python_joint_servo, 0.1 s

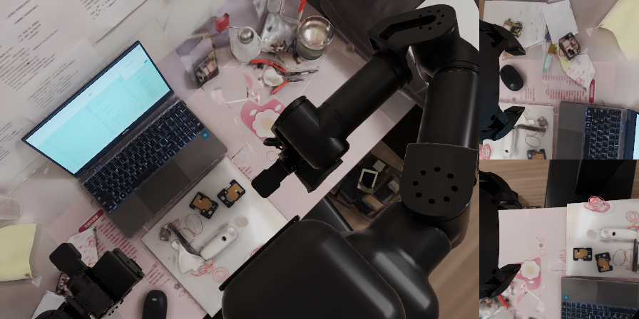R joints -59 -61 98 -145 -47 85 6, 203 -231 125, 0 -5 -100, 100 -3 0, 105. L joints -15 65 -45 -110 129 47 68, 290 279 96, 2 0 -100, 3 -100 0, 104. Camera 164 0 1205, 13 -12 -98, -70 -72 0
right.servo_j([-1.027, -1.057, 1.709, -2.531, -0.828, 1.480, 0.103])
right.gripper.move(0.105)
left.servo_j([-0.265, 1.130, -0.790, -1.919, 2.254, 0.828, 1.178])
left.gripper.move(0.104)

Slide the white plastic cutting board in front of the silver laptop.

finish()
